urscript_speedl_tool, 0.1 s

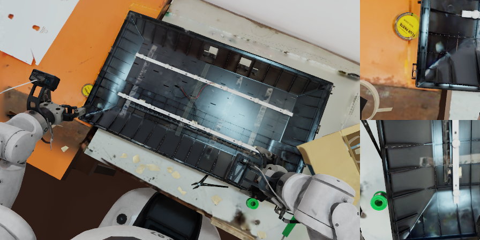R 196 734 50, -33 88 33, 45 -16 88, 120. L -341 774 267, 26 70 66, 95 -4 -32, 120. Camera 902, 0 97 25, 100 0 0

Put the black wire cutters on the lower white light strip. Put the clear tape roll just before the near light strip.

speedl(in_tool([0.050, -0.080, 0.070, 0.26, -0.15, -0.39]), a=5) # right
rq_move(0) # right
speedl(in_tool([-0.042, -0.074, -0.016, 0.07, -0.15, -0.08]), a=5) # left
rq_move(0) # left
